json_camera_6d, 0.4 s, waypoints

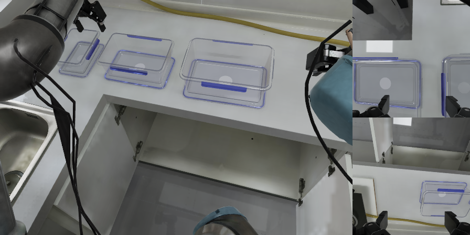R 299 -81 504, 16 7 99, -98 -12 16, 87. L -294 -306 986, 22 59 78, -94 -10 34, 87. Camera 813, -7 -56 -83
{"right": {"position": [0.299, -0.081, 0.504], "rotation": [-0.128, 0.990, -0.051, -0.979, -0.118, 0.164], "gripper": 0.087}, "left": {"position": [-0.294, -0.306, 0.986], "rotation": [-0.272, 0.804, -0.528, -0.937, -0.095, 0.337], "gripper": 0.087}}

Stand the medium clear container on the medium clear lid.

{"right": {"position": [0.299, -0.081, 0.504], "rotation": [-0.128, 0.990, -0.051, -0.979, -0.118, 0.164], "gripper": 0.088}, "left": {"position": [-0.310, -0.316, 0.914], "rotation": [-0.271, 0.807, -0.525, -0.937, -0.096, 0.335], "gripper": 0.088}}
